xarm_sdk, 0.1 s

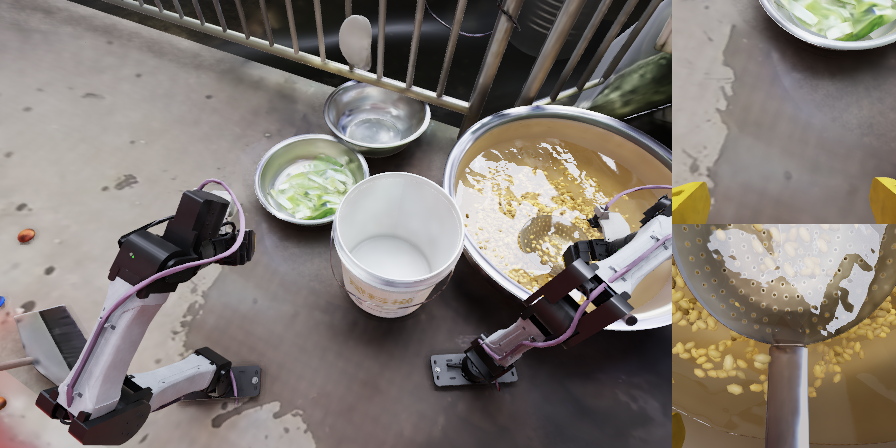R 174 -562 139, 21 1 -98, -2 -100 -2, 94. L 222 227 256, 61 -6 -79, -13 -99 -3, 70. Camera -146 8 896, 52 0 -85, -5 -100 -3
right.set_servo_cartesian([174.4, -562.3, 139.2, -179.1, -12.3, -1.5])
right.set_gripper_position(850)
left.set_servo_cartesian([221.7, 226.6, 256.2, -177.7, -37.5, -9.1])
left.set_gripper_position(635)

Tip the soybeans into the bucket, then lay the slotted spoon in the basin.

left.set_servo_cartesian([218.7, 218.8, 259.0, -179.9, -38.5, -10.3])
left.set_gripper_position(641)
